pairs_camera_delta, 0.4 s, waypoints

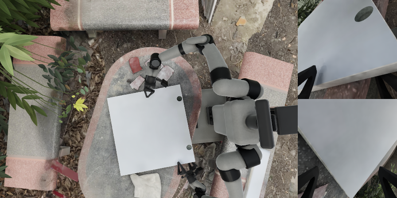R -7 -48 1334, -19 73 65, -5 66 -75, 89. L 229 412 1361, -39 -83 40, 79 -8 60, 89. Camera 1390, 0 -6 -100

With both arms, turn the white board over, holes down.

R: position x=+1 y=-2 z=+2 rotation rx=+1.2 ry=+0.6 rz=-0.2 grip=-1 | L: position x=-1 y=-5 z=+1 rotation rx=+0.9 ry=+0.0 rz=-0.5 grip=-2
